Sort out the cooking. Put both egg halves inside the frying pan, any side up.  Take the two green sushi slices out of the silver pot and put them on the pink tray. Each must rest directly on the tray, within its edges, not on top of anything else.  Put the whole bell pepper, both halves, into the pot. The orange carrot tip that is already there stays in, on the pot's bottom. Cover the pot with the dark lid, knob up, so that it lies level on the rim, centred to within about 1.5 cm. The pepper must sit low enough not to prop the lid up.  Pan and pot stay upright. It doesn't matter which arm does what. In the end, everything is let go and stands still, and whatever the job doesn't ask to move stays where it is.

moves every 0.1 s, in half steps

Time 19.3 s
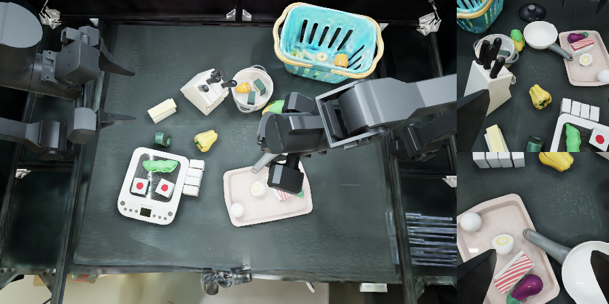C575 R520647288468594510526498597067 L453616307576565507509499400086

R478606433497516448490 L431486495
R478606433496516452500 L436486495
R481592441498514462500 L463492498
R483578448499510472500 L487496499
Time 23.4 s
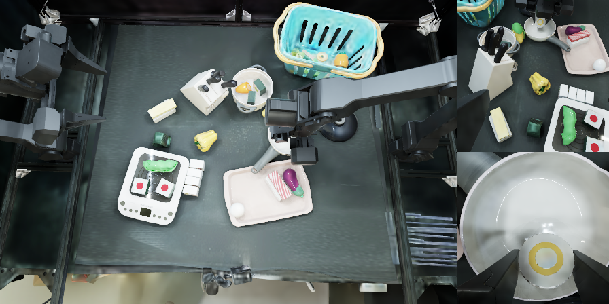C575 R543681311500599512498488599036 L443613306576565507509499400086

R500528500
R500516500500500500516
R500506500500500500516
R499500499500498500512
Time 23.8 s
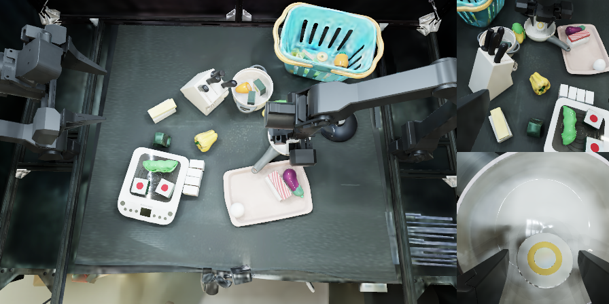C575 R543685311500599512498488599051 L443613306576565507509499400086

hold
hold
hold
R500472500
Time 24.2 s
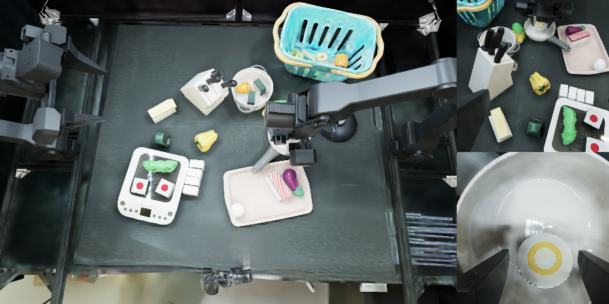C575 R543684311500599512497488599051 L443613306576565507509499400086

R501444499
R485420524497488503500
R467412552493474504500
R447434585487458507495
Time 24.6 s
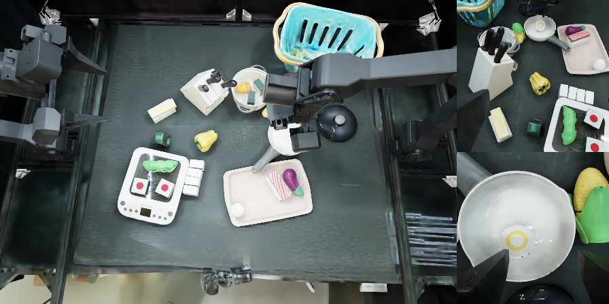C575 R538670318497600508486492599051 L443613306576565507509499400086

R438462601486448509495
R432488612488446510495
R431496614489446512500
R440498598490456510500
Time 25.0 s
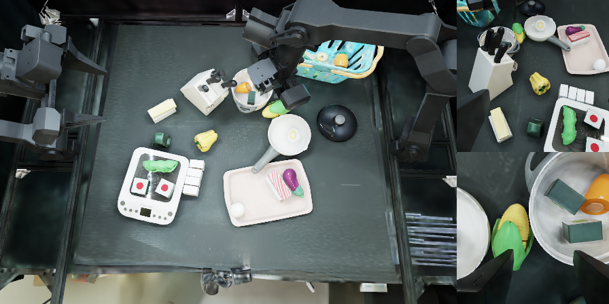C575 R525667340490599495452499588045 L443613306576565507509499400086

R449496583492466509500
R472496545496484504500
R490498513
hold
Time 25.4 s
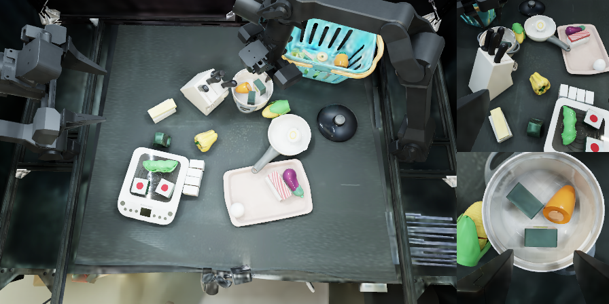C575 R520667348487599491443500582045 L443613306576565507509499400086

hold
hold
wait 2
R499520501
R497538500500502500500
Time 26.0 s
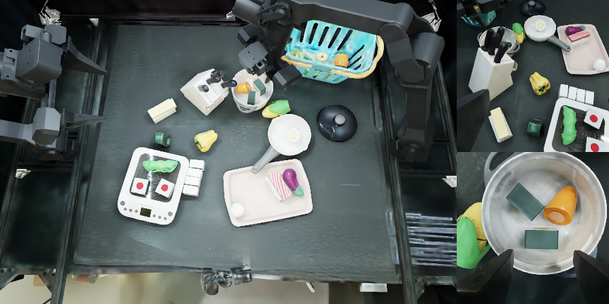C575 R520669348487599491443500582045 L443613306576565507509499400086

R496552499
R494556497499502501500
R497548497
R499538499
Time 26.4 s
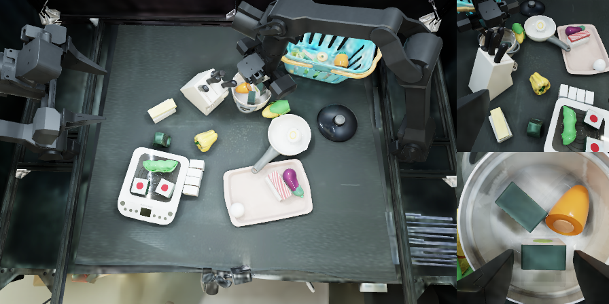C575 R519679347487599491444500583045 L443613306576565507509499400086

R499528499
R499526499
R499516499501500499495
R500506500501500499495
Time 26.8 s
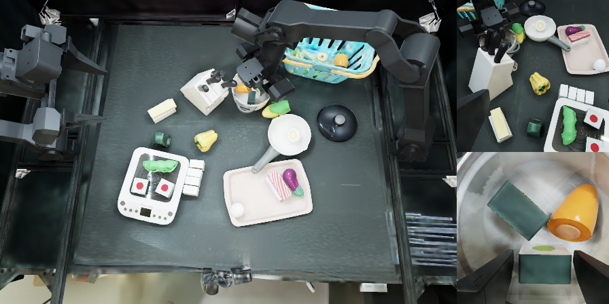C575 R519683347487599491444500583041 L443613306576565507509499400086

R500500500500500500495
R500500500500500500491
R499500499500500500495
R499500499500500500491
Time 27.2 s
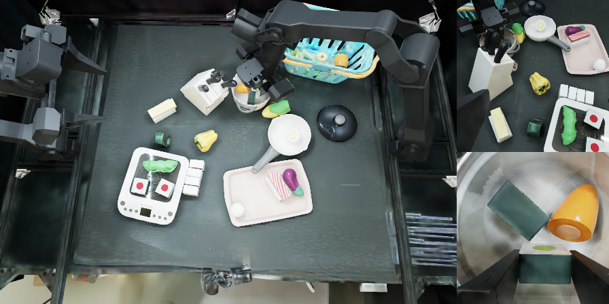C575 R519683347487599491444500583035 L443613306576565507509499400086

R500502500500502500491
R501502501500502500495
R501500499500500500491
R500500500500500500495
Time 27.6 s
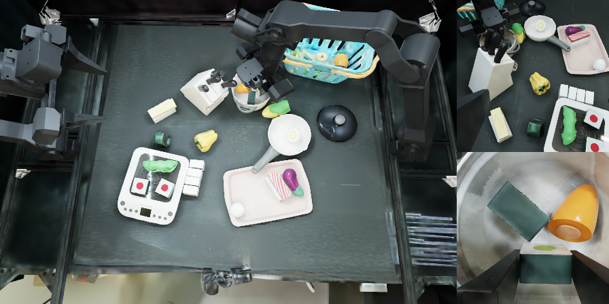C575 R519683347487599491445500583034 L443613306576565507509499400086

R500502497500500500495
R499498501500500500495
R501500501500500500505
R503472503
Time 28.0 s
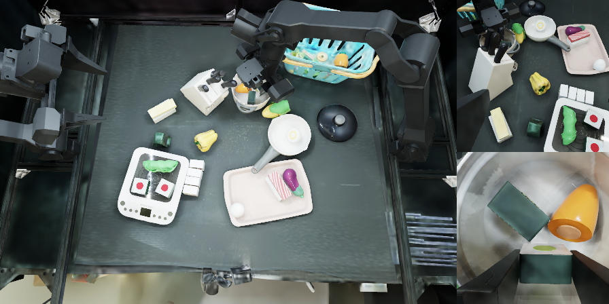C575 R519682347487599491445500583034 L443613306576565507509499400086

R504446501
R503412489500494500500
R502392472500488500500
R497406431503474500500
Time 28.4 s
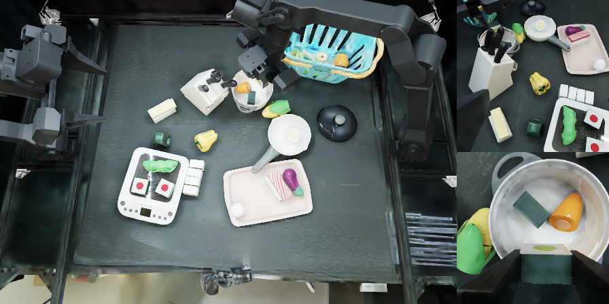C575 R519665343488599491441500580034 L443613306576565507509499400086

R491430396503464500500
R488466373501454499500
R489484372501452499500
R489506372500450500500
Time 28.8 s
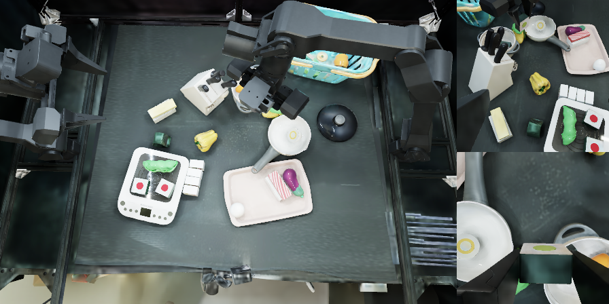C575 R517659319492599488419500558034 L443613306576565507509499400086

R487520372500450500500
R487528372500450500500
R487530372500450500500
R488534376499454501500
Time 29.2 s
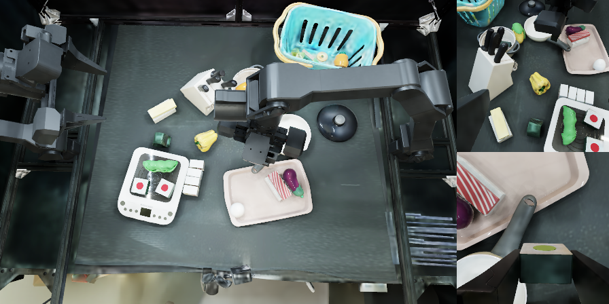C575 R515664293496599486404500527034 L443613306576565507509499400086

R488534379499460501500
R490548405499474501500
R492562432499484501500
R495562468500494500500
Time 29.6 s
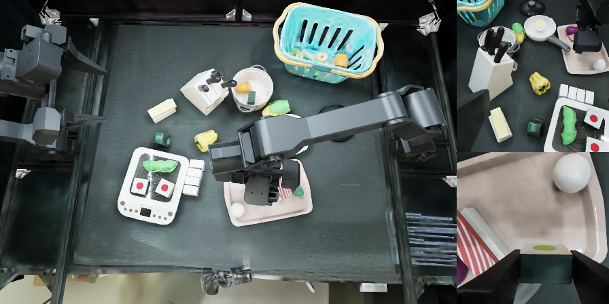C575 R513675276498599484401499510034 L443613306576565507509499400086

R497556486
R498540496
R500530497
R500514500500500500518
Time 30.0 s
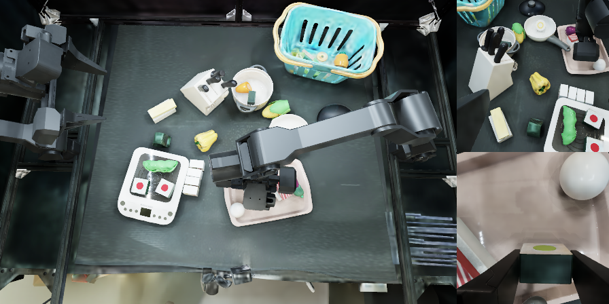C575 R513682275498599485401500510036 L443613306576565507509499400086

R500504500500500500518
R499500499500500500513
hold
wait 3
R500478503
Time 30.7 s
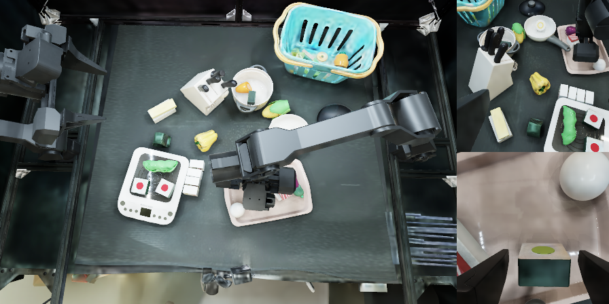C575 R513683275498599485401500510052 L443613306576565507509499400086

R503454503
R494446495501526499500
R487448482503552497500
R479468469503572497500
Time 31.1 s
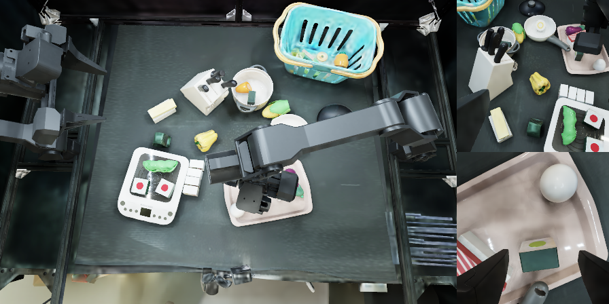C575 R511673273496599487406501533052 L443613306576565507509499400086

R478488465503578497500
R476496464501582499500
R476496464501584499500
R476494461500580500500
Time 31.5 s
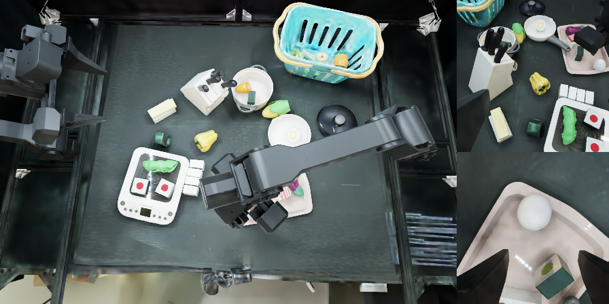C575 R506671265491599493438500579052 L443613306576565507509499400086

R472490460500578503500
R484492476500546503500
R496496493500516500500
hold
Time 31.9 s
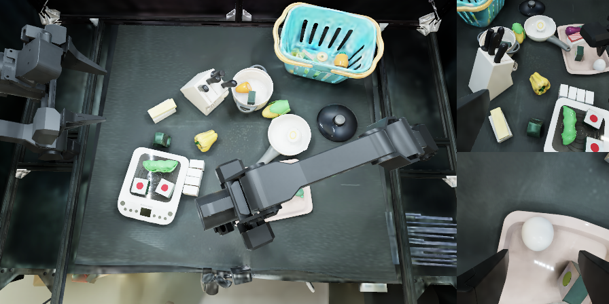C575 R503670262488599497462498592052 L443613306576565507509499400086

hold
hold
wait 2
R503526494504502501500
R505550491509504503500
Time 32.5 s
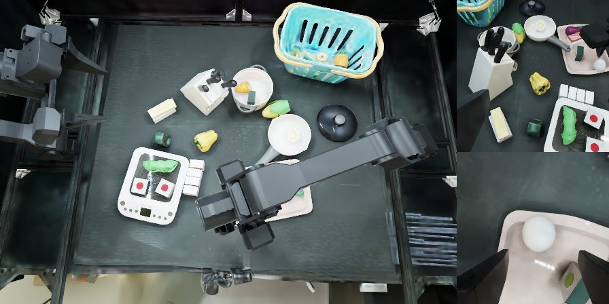C575 R504674261488599498462497593052 L443613306576565507509499400086

R500566494509504503500
R496568499
R493552502
R497538500
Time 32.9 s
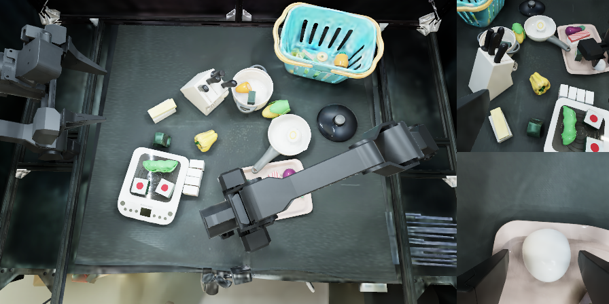C575 R504685260487599501464494593052 L443613306576565507509499400086

R499516499500500500495
R500506500500500500495
R500502503500500500495
R499500501501500501491
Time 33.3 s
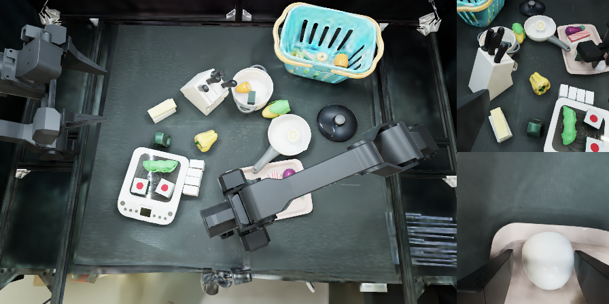C575 R504687260487599501464494593044 L443613306576565507509499400086

R500500500500500500495
R500498500500500500491
R500500500500498500491
R500500500500500500495
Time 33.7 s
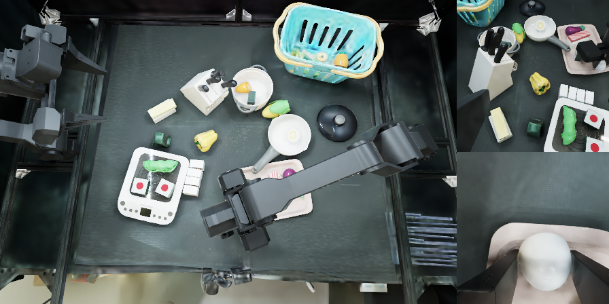C575 R504687261487599502464494593036 L443613306576565507509499400086

R500500500500500500491
R500500500500500500495
R500500500500500500495
R503472503500500500495
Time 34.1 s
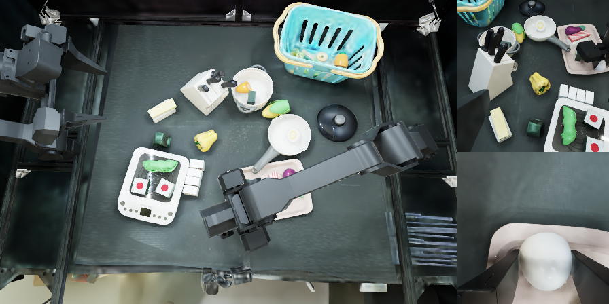C575 R503686260487599502464494593035 L443613306576565507509499400086

R506450503500500500505
R521424531499504501500
R538418558500510500500
R548426584499518501500
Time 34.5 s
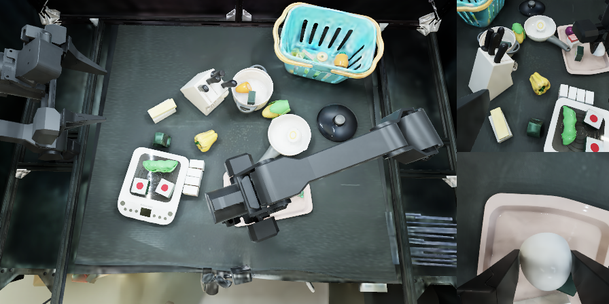C575 R508672268487599502468494595035 L443613306576565507509499400086

R556440592499518501500
R562460600497520500500
R562474606497522500500
R562494609499522501500
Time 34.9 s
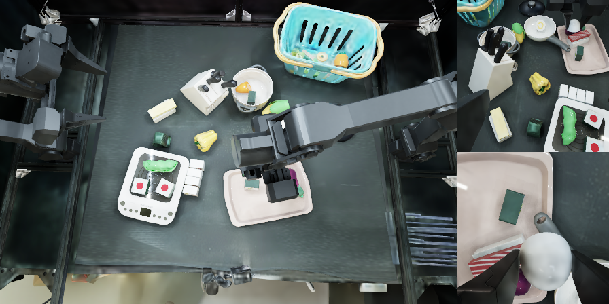C575 R521664289486599503483495598035 L443613306576565507509499400086

R564508607499520501500
R561536599499518501500
R553554592499516501500
R533570561500508500500
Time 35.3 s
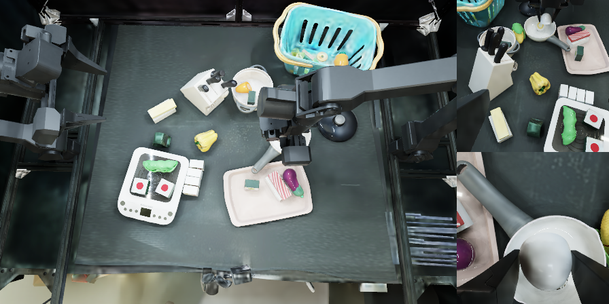C575 R532671308486599503495496600035 L443613306576565507509499400086

R515578534
R502566510
R499556504
R496538502
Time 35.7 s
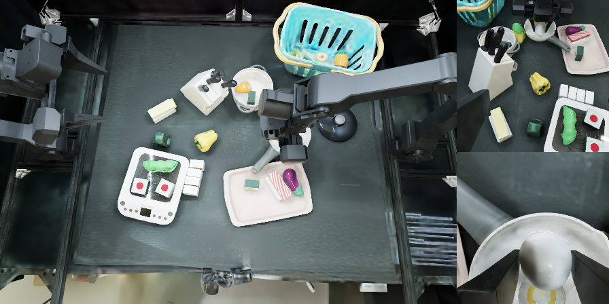C575 R533683311485599503495496600035 L443613306576565507509499400086

R499530501
R499516499500500500517
R499508499500500500517
R500502500500500500513
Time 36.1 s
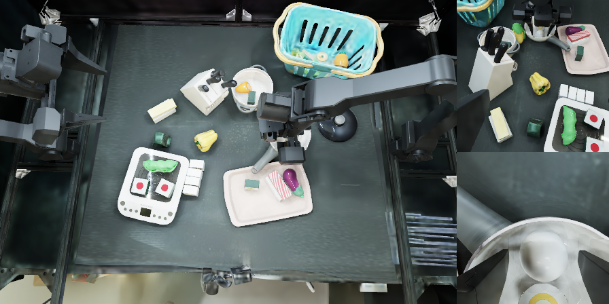C575 R533686311485599503495496600052 L443613306576565507509499400086

hold
hold
hold
R503472500
R506440500
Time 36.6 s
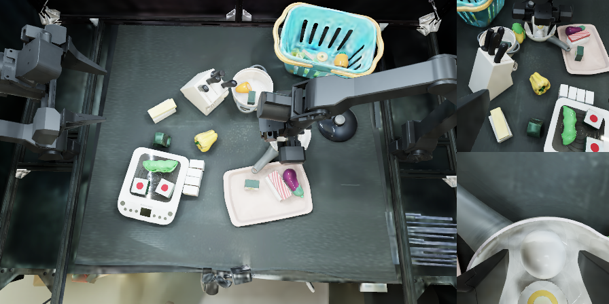C575 R533683311486599503495496600052 L443613306576565507509499400086

R491414521496468502500
R480404544496436502500
R462434569493414507495
R455472579493406510495
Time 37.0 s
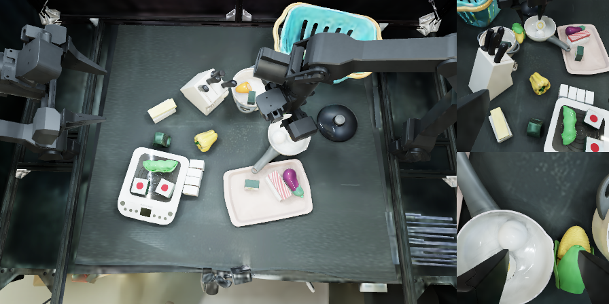C575 R529668318485599495460499592051 L443613306576565507509499400086

R453498585493402513495
R450500585495402517495
R451500583493416519495
R451496583495428520495
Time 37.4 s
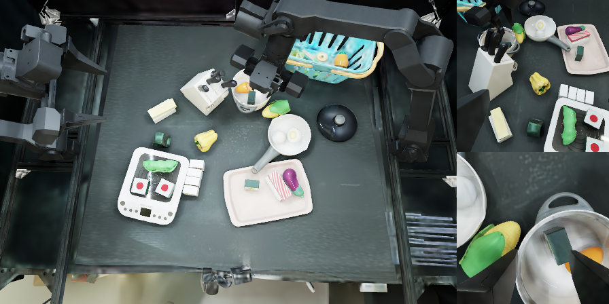C575 R519669336484596477412497548038 L443613306576565507509499400086

R473494549497460511500
R492498514500486503500
hold
hold
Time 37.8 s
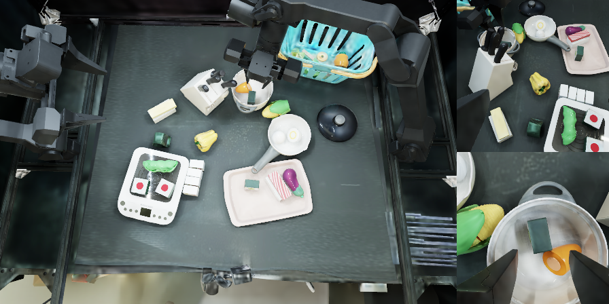C575 R516668341484595473406493533038 L443613306576565507509499400086

hold
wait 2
R497518500
R497540500
R497554497
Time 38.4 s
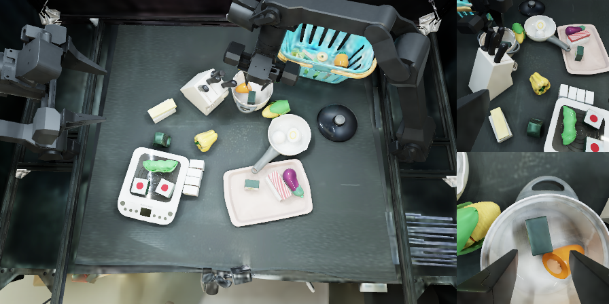C575 R515672342483595473406493533038 L443613306576565507509499400086

R496556496
R494548495
R497540494
R497528494
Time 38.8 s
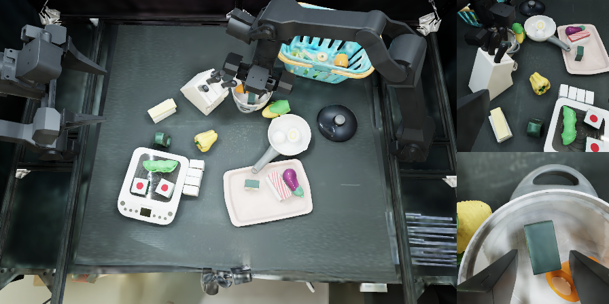C575 R515682341484595473406493533038 L443613306576565507509499400086

R498524496
R500514500500500500495
R501506499499500499495
R501502499499500499495
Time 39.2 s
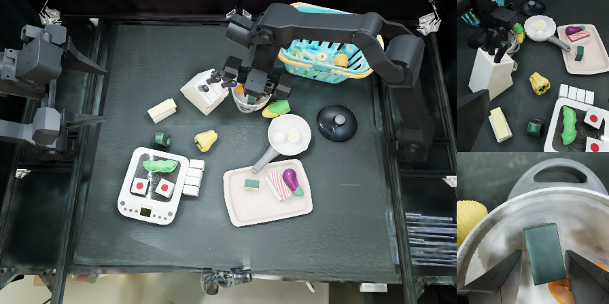C575 R515685340484595473406493533032 L443613306576565507509499400086

R500500500500500500491
R500500500500500500495
R501500499500500500491
R500500500500500500491
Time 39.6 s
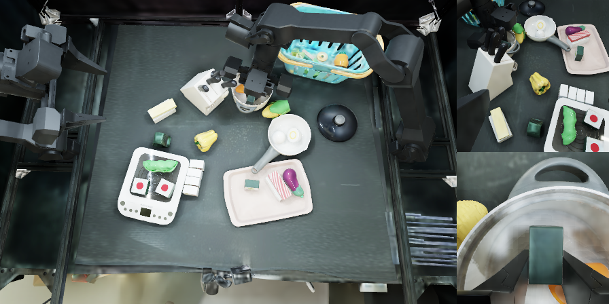C575 R515685340484595473406493533021 L443613306576565507509499400086

R500500500500500500495
R499500499500500500491
R500500500500500500495
R500500500500500500495
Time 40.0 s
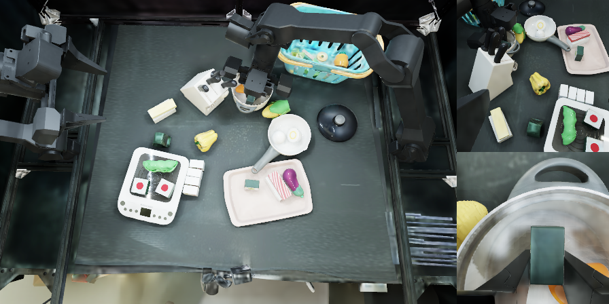C575 R515685340484595473406493533019 L443613306576565507509499400086

R504474504500500500495
R507446507500500500505
R509410503
R508388497
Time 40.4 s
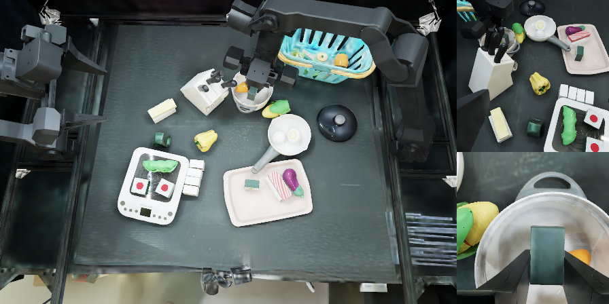C575 R515672341484595473406494533019 L443613306576565507509499400086

R503380467502496507500
R500384442503494511500
R493420411502492507500
R494452390499492501500
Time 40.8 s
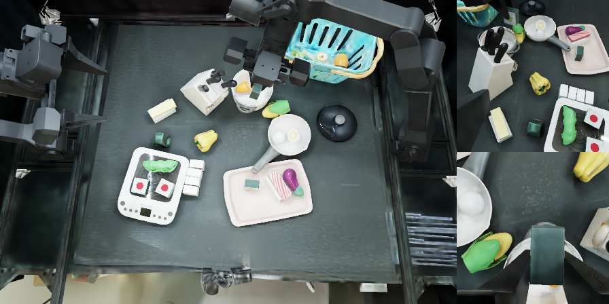C575 R515653328481594473405489528019 L443613306576565507509499400086

R492504377497490492500
R491536381497490486500
R493558386498490490500
R491564387498490496500
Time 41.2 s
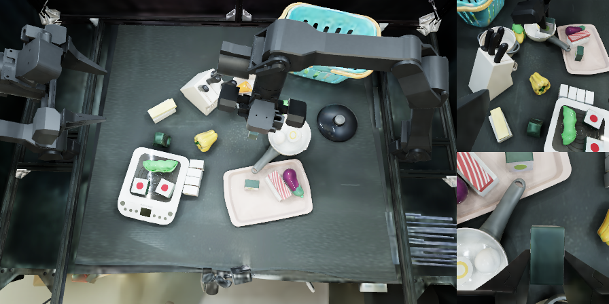C575 R513660304489595471402495521019 L443613306576565507509499400086

R490564386499492499500
R488556384500492500500
R491542381500492500500
R492530380499494499500
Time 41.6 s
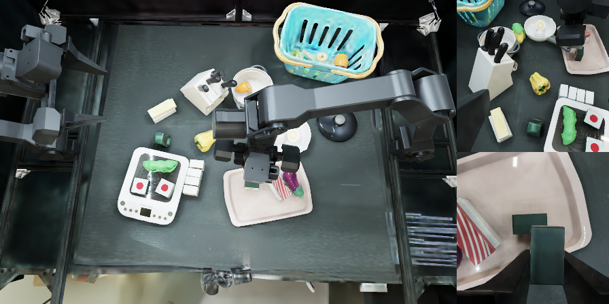C575 R511670280491595470401496516019 L443613306576565507509499400086

R492538404
R492550427
R495556462
R497552483
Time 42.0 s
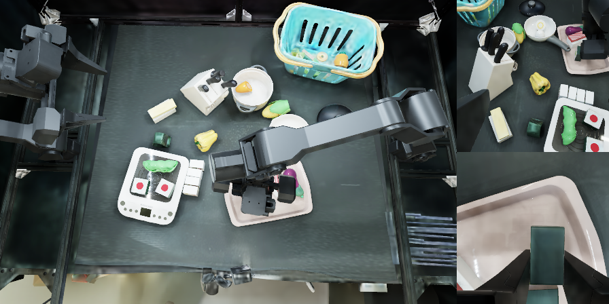C575 R510679267491595470401496515019 L443613306576565507509499400086

R498540496
R500532497
R499516499500498500518
R500506497500498500518
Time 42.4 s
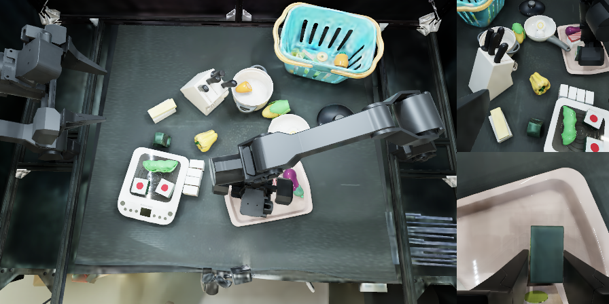C575 R510685267492595470401496515029 L443613306576565507509499400086

R500500500500500500514
hold
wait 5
R502476504
R502454507
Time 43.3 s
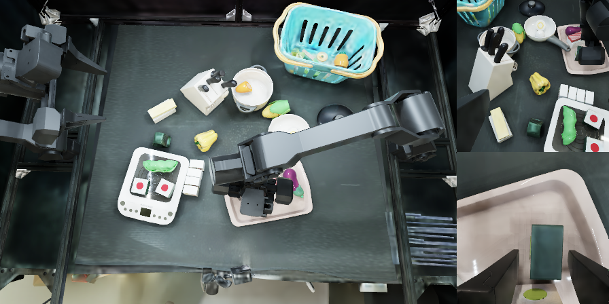C575 R510682267492595470401496515037 L443613306576565507509499400086

R488422527506508503500
R480408542510516504500
R459412563514528508513
R447424576519536512513
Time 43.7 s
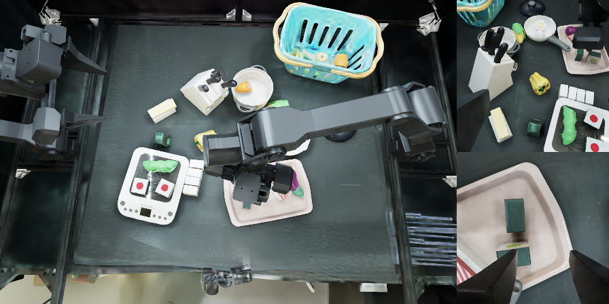C575 R504665277484596478404491527044 L443613306576565507509499400086

R435452592522542515519
R431470600520544516510
R431500600518542519517
R431520597516540521511
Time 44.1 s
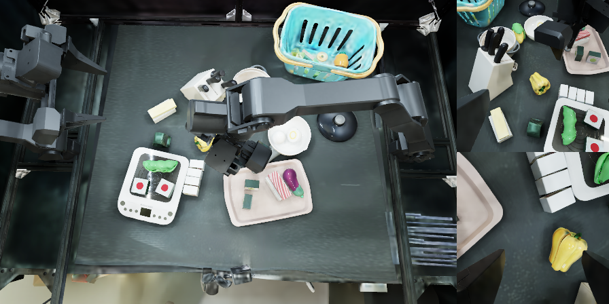C575 R491662296469595498418474551061 L443613306576565507509499400086

R441538579512530517512
R455548562509522511506
R475530532503510506506
R493512510501504501505
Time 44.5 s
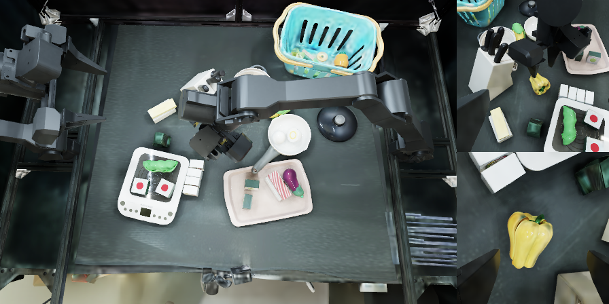C575 R483669307464593508427466560065 L443613306576565507509499400086

R499498501501500501505
R500498497500500500505
R501500499499500499505
R499500499500500500505
